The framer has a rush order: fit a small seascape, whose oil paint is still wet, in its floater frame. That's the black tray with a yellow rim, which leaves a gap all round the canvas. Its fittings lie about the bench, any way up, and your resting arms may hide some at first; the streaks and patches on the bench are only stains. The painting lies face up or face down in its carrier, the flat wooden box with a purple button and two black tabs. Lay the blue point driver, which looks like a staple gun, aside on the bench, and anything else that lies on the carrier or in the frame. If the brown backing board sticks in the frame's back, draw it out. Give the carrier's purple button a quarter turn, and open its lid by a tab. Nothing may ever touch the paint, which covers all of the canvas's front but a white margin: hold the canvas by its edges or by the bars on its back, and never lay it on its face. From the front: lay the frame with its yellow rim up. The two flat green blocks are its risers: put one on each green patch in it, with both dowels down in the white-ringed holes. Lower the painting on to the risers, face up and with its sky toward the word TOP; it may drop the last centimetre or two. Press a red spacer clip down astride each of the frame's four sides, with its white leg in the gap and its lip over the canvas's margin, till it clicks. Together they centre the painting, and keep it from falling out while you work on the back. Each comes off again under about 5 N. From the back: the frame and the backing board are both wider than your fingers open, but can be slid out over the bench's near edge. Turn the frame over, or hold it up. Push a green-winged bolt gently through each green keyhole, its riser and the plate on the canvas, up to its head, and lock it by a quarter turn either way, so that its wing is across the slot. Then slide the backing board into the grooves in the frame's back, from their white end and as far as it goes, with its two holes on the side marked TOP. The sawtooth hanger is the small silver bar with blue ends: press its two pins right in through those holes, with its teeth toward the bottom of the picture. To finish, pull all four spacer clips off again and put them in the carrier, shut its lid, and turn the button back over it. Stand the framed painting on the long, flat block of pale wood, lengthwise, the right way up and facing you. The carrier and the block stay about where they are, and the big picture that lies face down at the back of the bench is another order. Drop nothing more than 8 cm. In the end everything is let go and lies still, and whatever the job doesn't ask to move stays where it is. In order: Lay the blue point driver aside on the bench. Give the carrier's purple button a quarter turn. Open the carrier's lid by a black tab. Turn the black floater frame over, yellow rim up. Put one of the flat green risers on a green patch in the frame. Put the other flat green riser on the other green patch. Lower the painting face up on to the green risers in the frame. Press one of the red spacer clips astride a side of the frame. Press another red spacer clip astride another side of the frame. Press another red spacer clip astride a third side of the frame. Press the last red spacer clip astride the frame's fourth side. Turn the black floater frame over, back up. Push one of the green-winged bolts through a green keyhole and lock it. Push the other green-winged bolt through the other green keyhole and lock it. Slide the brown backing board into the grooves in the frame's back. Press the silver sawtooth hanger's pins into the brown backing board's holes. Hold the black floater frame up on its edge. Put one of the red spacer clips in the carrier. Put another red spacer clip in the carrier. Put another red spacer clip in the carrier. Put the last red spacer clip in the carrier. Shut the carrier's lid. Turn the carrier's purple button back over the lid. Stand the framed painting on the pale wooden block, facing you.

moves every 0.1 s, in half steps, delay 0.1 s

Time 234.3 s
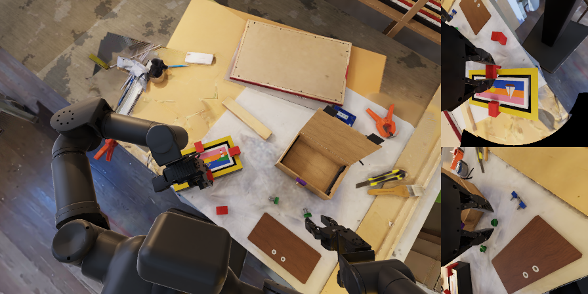C574 R585730249496592538401500487049e580592192 L489724287525596510468499595042e402660307

L496512500
L496512498
L496510498
L496508500
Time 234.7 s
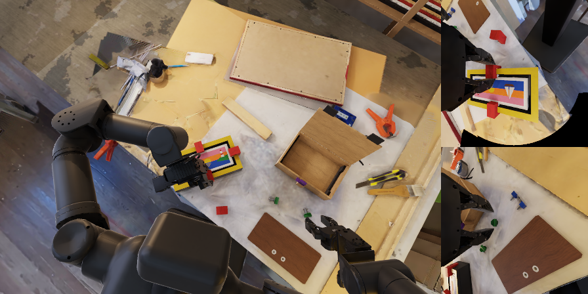C574 R585730249496592538401500487049e580592192 L490725287525596510468498595042e402661307

L496508500
L496508498
L496508498
L496510500
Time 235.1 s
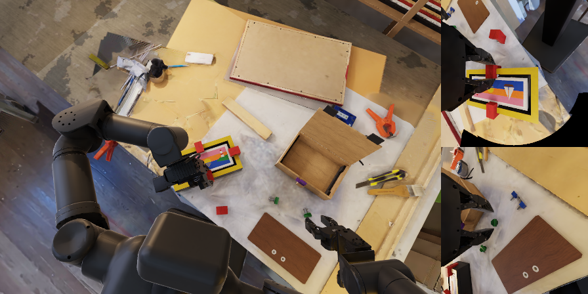C574 R585730249496592538401500487049e580592192 L490726287525596510468498595042e402661307

L496510500
L496510498
L500500500500500500490
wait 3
L500502500500500500515
L500502500500500500515
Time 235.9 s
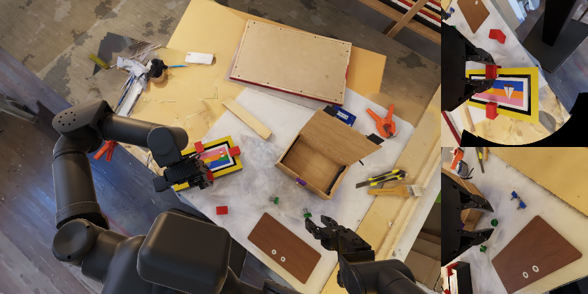C574 R585730249496592538401500487049e580592192 L490726287525596510468498595042e402662307

L500500500500500500513
L500500500500500500506
hold
hold
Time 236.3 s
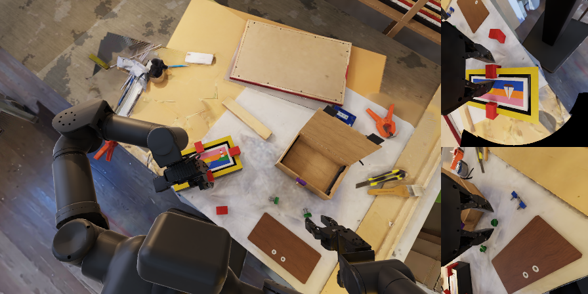C574 R585730249496592538401500487049e580592192 L490727287525596510468498595056e402661307

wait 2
L498476500
L498452500
L502428504
L502416506
